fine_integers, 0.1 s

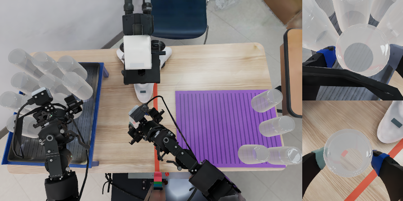R 292 75 123, 51 51 -69, 71 -71 0, 60. L 331 337 224, 65 35 -68, 47 -88 0, 67. Camera 141 -13 868, 29 4 -96, 0 -100 -5
29249,7472,12307,-24417,-10143,-10373,5981,33081,33711,22398,-26288,-6632,-11579,6672

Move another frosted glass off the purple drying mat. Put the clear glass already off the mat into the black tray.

29154,7436,12095,-24537,-10013,-10221,4590,33090,33719,22359,-26302,-6616,-11564,5026
